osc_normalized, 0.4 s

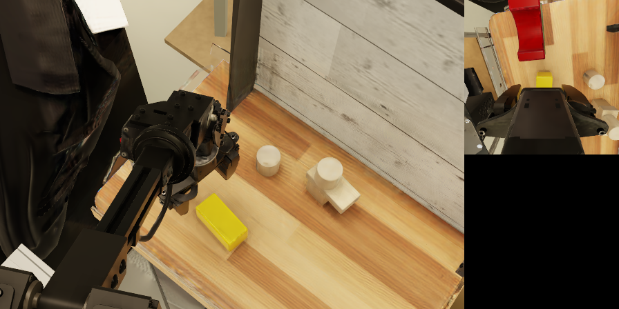R 245 108 87, -1 0 -100, 99 -16 -1, 51. Camera 58 -83 770, 32 25 -91, 62 -78 0

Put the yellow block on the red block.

[0.012, -0.109, -0.095, -0.001, -0.004, 0.000, -1.00]
